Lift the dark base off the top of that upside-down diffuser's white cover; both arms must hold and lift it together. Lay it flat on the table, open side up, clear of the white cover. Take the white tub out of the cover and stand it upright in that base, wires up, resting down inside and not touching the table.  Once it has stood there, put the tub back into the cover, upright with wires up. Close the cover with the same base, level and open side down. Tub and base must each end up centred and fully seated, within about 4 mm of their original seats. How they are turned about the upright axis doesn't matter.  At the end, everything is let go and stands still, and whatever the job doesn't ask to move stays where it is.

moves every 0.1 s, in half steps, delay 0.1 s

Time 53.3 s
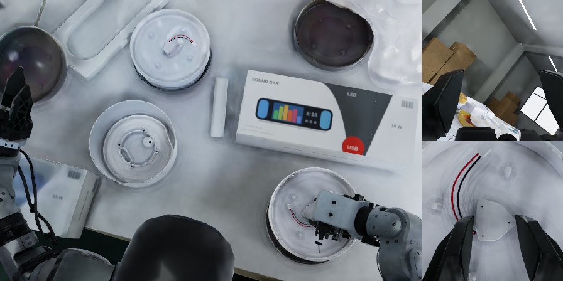C578 R549710267447583520534498594035e570664211 L427669319540447575544439434069e426695242

R517518489e500492496
R517518489e500492496
R517518489497504499490
R511512492
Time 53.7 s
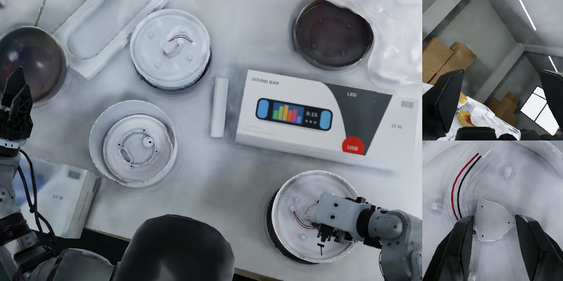C578 R550713266448583520534498594035e569664211 L427669319540447575544439434069e426695242

R510508493
R510504493
R510504493
R508504493
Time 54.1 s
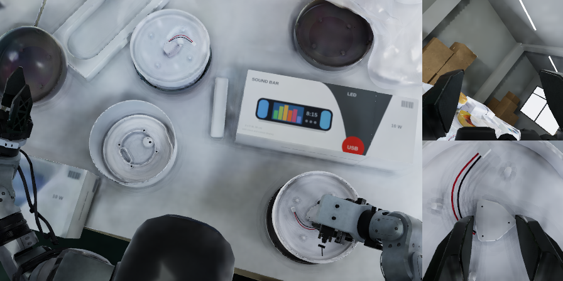C578 R551714265447583521534498594035e569664210 L427669319540447575544439434069e426695242

R508502498
R506500499
R504502498
hold
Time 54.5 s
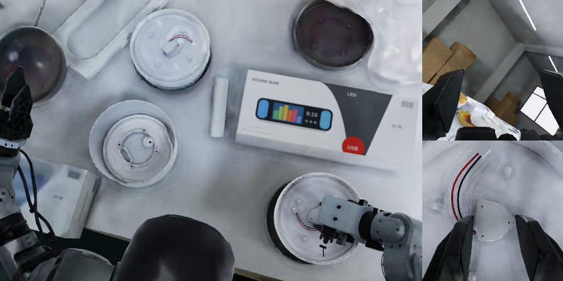C578 R551714265448583521535499594035e569664210 L427669319540447575544439434069e426695242

hold
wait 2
R498508496497500499490
R499516494
R499522494
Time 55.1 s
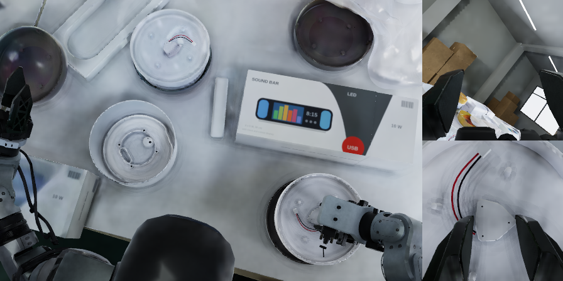C578 R552715264449583520536499593035e569664210 L427669319540447575544439434069e426695242

R498524496
R499520498
R497516499
R498514501
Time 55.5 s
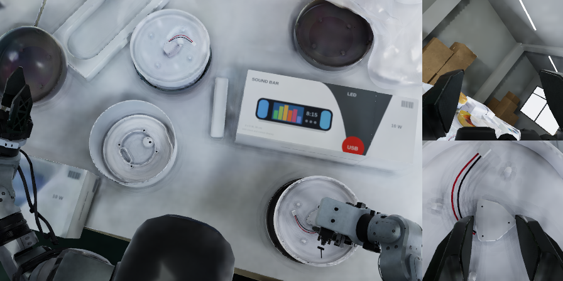C578 R552718264449584519536500593035e569666210 L427669319540447575544439434069e426695242

R498514501
R498518501
R497518499
R497518499
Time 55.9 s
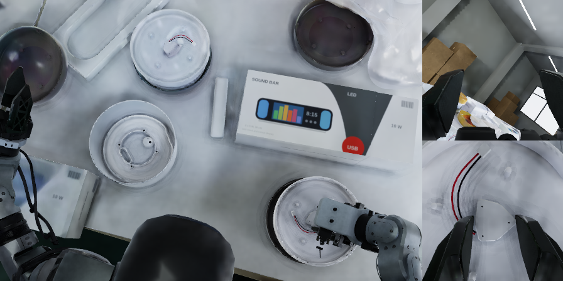C578 R552720264449584519536500593035e569667210 L427669319540447575544439434069e426695242

R498512501
R498512501
R496514502
R496518502
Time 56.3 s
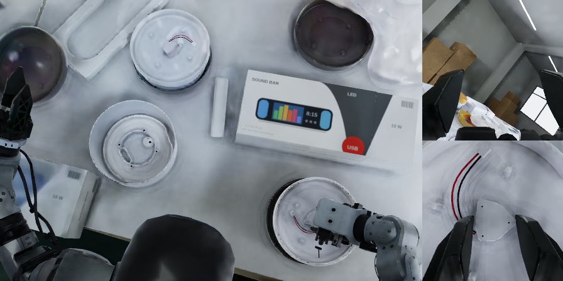C578 R552722264449584520536500593035e568669211 L427669319540447575544439434069e426695242

R498514501
R499510498
R497506499
R497506499
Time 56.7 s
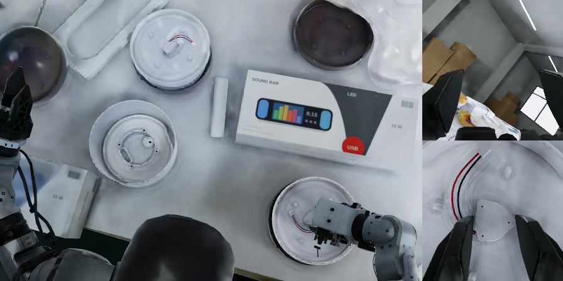C578 R552724264449584520535500593035e568670211 L427669319540447575544439434069e426695242

R497504499
R497504499
R497504499
R499504498
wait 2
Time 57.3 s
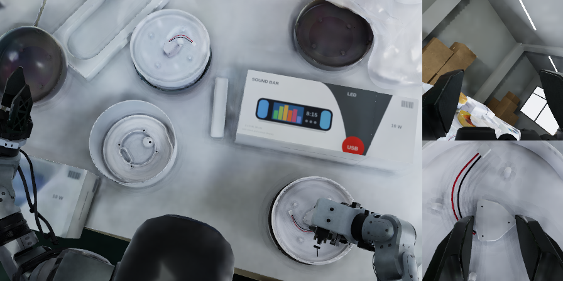C578 R551724264448583520535500594035e568670211 L427669319540447575544439434069e426695242

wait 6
R499502498500500500514
R502502499
R502502499499500498509
R503500496
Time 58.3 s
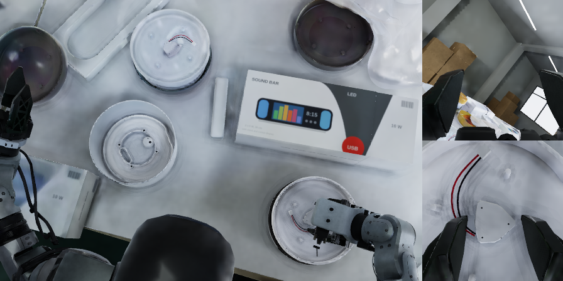C578 R551724265448583520535499594047e568670211 L427669319540447575544439434069e426695242

R501496497499500498509
R501490497500498500509
R502472499500500500506
R503454501
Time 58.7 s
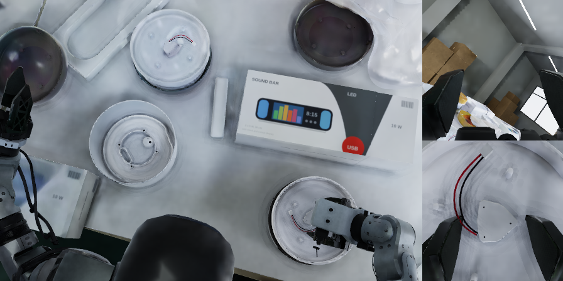C578 R551724264449584519535500594055e568669211 L427669319540447575544439434069e426695242

R497438504
R496432509
R495452507
R495474507
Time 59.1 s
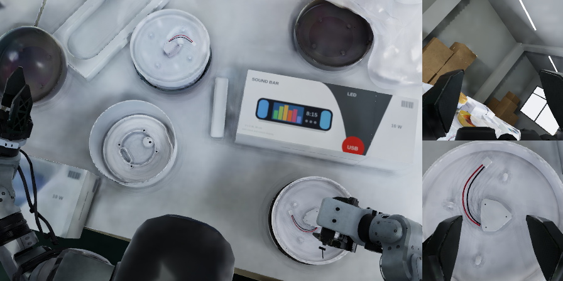C578 R552716264450584519536500593056e569664210 L427669319540447575544439434069e426695242

R496488505
R498490505
R498490505
R498492505
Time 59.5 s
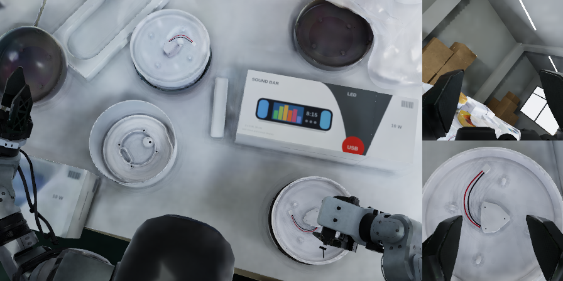C578 R552714264449584519536500593056e569663210 L427669319540447575544439434069e426695242

R498492505
R499494503
R499496503
hold
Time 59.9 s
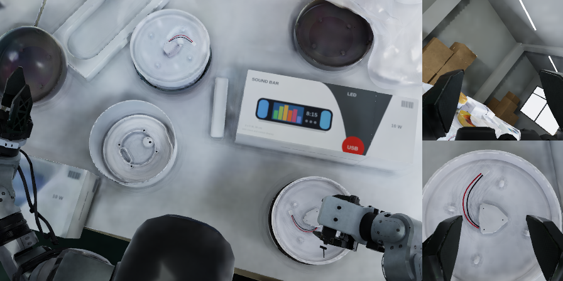C578 R552713264449584520535499594056e569663210 L427669319540447575544439434069e426695242

hold
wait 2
R501520497498500501494
R501536497498500501494
R504540498
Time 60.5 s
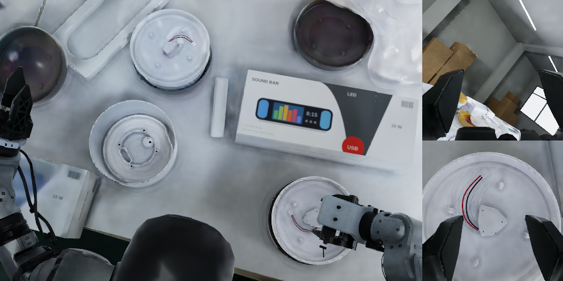C578 R551714265448583520535500594052e569664210 L427669319540447575544439434069e426695242

R505536497
R505532497497502499500
R504528498
R504524498
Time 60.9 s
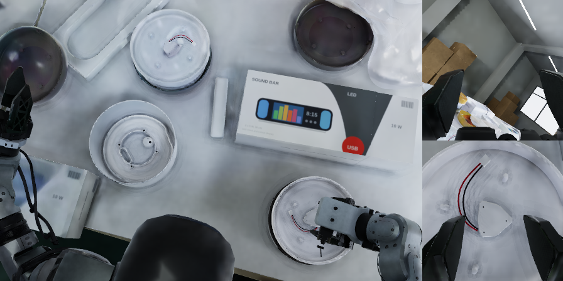C578 R552720264448583519535501594051e569668211 L427669319540447575544439434069e426695242

R504516498
R502516499
R502516499
R499518498
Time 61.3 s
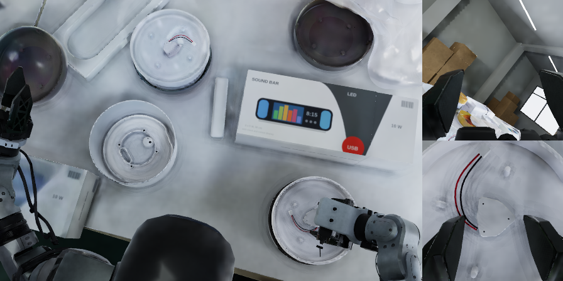C578 R552723264448583519536501593051e568669211 L427669319540447575544439434069e426695242

R501516497
R502512499500500500490
R501510497498500501490
R500508496498500501494
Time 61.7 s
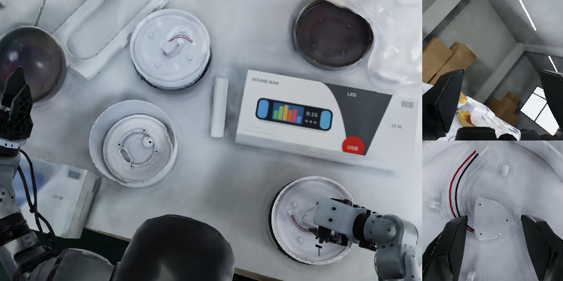C578 R552724265448583520536500593044e568670212 L427669319540447575544439434069e426695242

R499508494
R499508494
R499508494
R499508494496500500483
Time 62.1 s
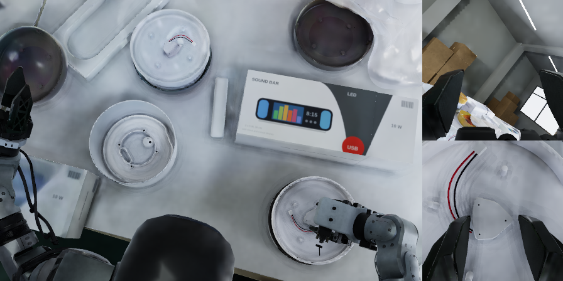C578 R552724265447582521536499593041e568671212 L427669319540447575544439434069e426695242

R499508494497500499483
R502506495497502499490
R502506495497502499490
R502506495497502499490
R502506495
R502506495
R502506495
R502506495
R502506495
R502506495
R502506495
R502506495
R502506495
R502506495
R502506495
R502506495
R502506495
R502506495
R502506495
R502506495
R502506495
R502506495
R498492501499500498490
R496480509502498499490
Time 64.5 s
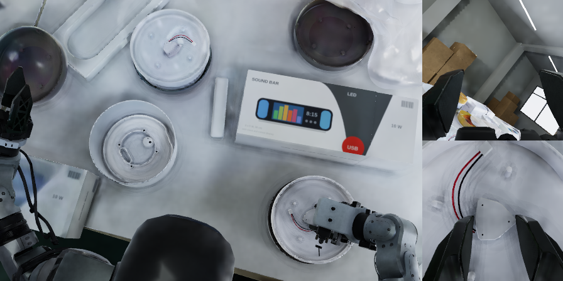C578 R551724265447582520534500594036e568671212 L427669319540447575544439434069e426695242

R496464509
R496450509
R493426513507498501490
R492414514505498502490
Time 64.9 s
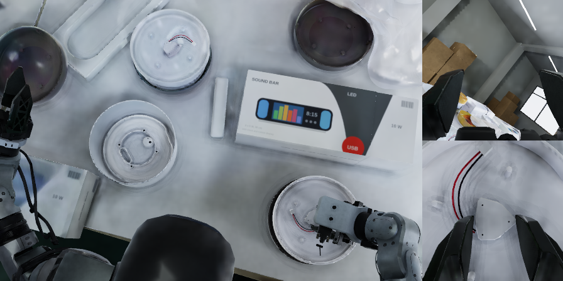C578 R552720264449584518535502594036e569668212 L427669319540447575544439434069e426695242

R475408521505498502490
R456412528506496503490
R436426533506496503490
R430440534505496502490
